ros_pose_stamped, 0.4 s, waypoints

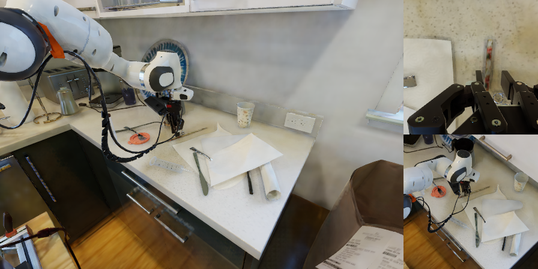R 674 94 35, -1 1 -100, 23 97 0, 30. Camera 209 -494 475, 63 57 -52, 66 -75 -2
pose: {position: {x: 0.6735, y: 0.0939, z: 0.0346}, orientation: {x: -0.118, y: -0.993, z: -0.002, w: 0.004}}
gripper: {position: 0.0297}

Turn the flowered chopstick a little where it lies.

pose: {position: {x: 0.6755, y: 0.0905, z: 0.0007}, orientation: {x: -0.119, y: -0.993, z: -0.002, w: -0.001}}
gripper: {position: 0.0300}
